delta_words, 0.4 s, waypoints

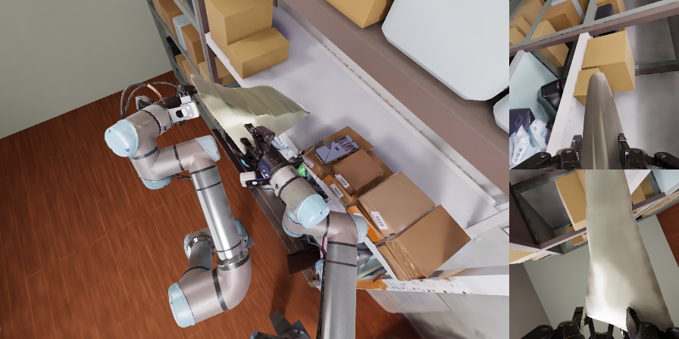R -24 586 403, -55 12 83, -29 90 -32, 48. L -192 589 554, 39 41 83, 26 -91 32, 41. Camera 1403, 0 90 44, 100 0 0

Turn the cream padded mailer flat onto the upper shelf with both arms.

R right 20 down 21 away 22 tipaway 9 cw 5 tipright 7 close 38 L right 36 down 14 away 37 tipaway 9 cw 5 tipright 7 close 40
